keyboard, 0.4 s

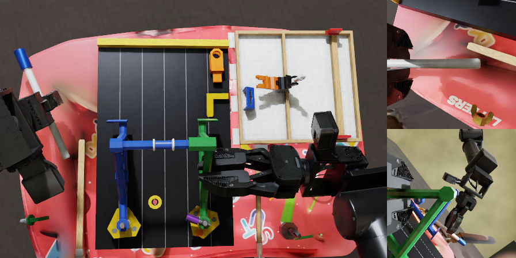R 80 726 28, -100 0 0, 0 61 79, 14. L -226 794 158, -6 93 35, -91 10 -40, 14. Camera 858, 8 99 14, 100 -8 0

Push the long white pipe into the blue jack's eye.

R> x14 L> r13 s31 i4 q14 l4 x14
